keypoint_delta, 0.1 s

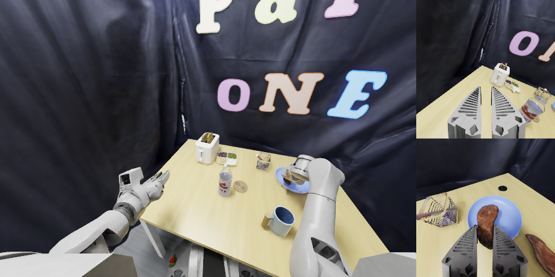R 498 579 522, 37 76 53, 75 9 -65, 45. L -202 416 398, 8 36 93, 96 -29 3, 30. Base. Camera 660, 0 50 87, 100 0 0

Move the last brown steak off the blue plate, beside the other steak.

R496500470488498502487499515 L508501528509499498500500500
